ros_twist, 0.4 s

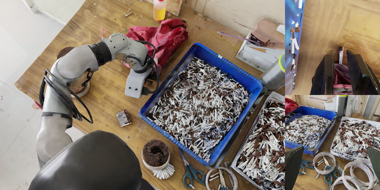R 176 -261 218, 85 45 -26, 46 -89 -1, 82. L 325 177 23, 8 -16 -98, -43 89 -18, 17. Camera 102 -44 756, 23 26 -94, 71 -70 -2

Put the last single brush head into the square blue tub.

right_twist: {linear: {x: 0.000, y: 0.000, z: 0.000}, angular: {x: 0.00, y: 0.00, z: 0.00}}
right_gripper: {position: 0.082}
left_twist: {linear: {x: 0.004, y: 0.002, z: -0.023}, angular: {x: 0.01, y: -0.01, z: 0.00}}
left_gripper: {position: 0.000}
